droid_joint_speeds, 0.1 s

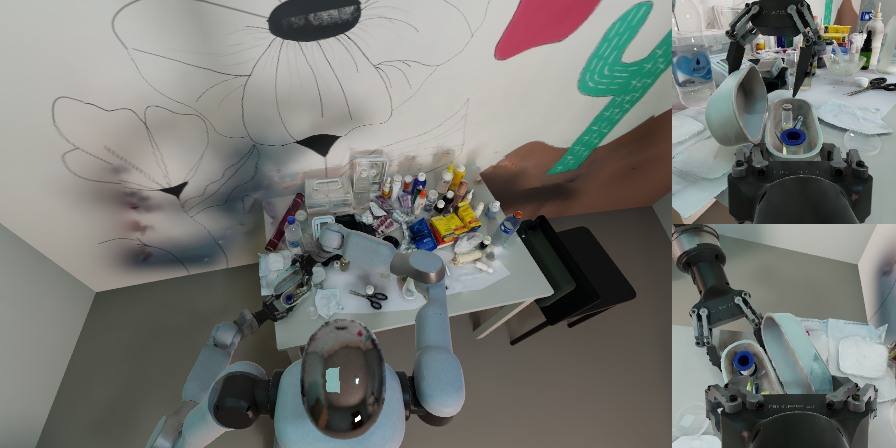R joints 7 84 -70 61 37 -19 -52, 472 174 76, -17 54 -83, 95 30 0, 94. L joints 94 -51 -28 -96 -22 -4 36, 406 183 24, 62 -69 -37, -74 -67 0, 60. Camera -101 19 1410, 53 -1 -85, 0 -100 1

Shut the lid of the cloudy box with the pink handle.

[0.09, -0.41, 0.04, 0.68, 0.05, -0.25, 0.11, 0.07, 0.00, 0.00, 0.00, 0.00, 0.00, 0.00, 0.00, 0.56]
